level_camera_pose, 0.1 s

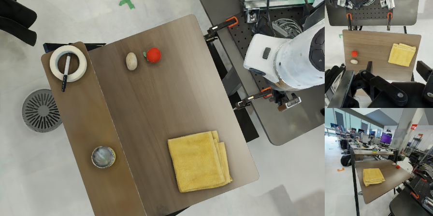R 229 897 177, -4 100 7, 42 8 -91, 89. Camera 1402, 0 99 13, 100 0 0
R557724294496600507542508409089

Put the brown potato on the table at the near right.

R549733298496600506539507408089
